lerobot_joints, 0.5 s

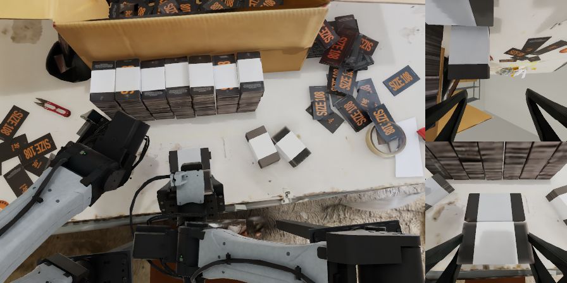R joints 81 116 73 -38 44 78, 174 52 51, 70 0 -71, 0 -100 0, 89. L joints -33 85 45 -41 -57 101, 288 290 119, 53 65 -54, -77 63 0, 97. Camera 115 10 707, 22 -2 -97, -11 -99 0
{"right_j1.pos": 81.5, "right_j2.pos": 116.4, "right_j3.pos": 72.9, "right_j4.pos": -38.3, "right_j5.pos": 44.2, "right_j6.pos": 78.0, "right_grip.pos": 91, "left_j1.pos": -33.0, "left_j2.pos": 85.3, "left_j3.pos": 45.2, "left_j4.pos": -40.5, "left_j5.pos": -56.8, "left_j6.pos": 101.4, "left_grip.pos": 99}

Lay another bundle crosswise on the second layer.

{"right_j1.pos": 81.4, "right_j2.pos": 117.0, "right_j3.pos": 73.9, "right_j4.pos": -39.7, "right_j5.pos": 43.9, "right_j6.pos": 78.7, "right_grip.pos": 100, "left_j1.pos": -33.0, "left_j2.pos": 84.7, "left_j3.pos": 44.7, "left_j4.pos": -39.7, "left_j5.pos": -56.7, "left_j6.pos": 102.3, "left_grip.pos": 64}
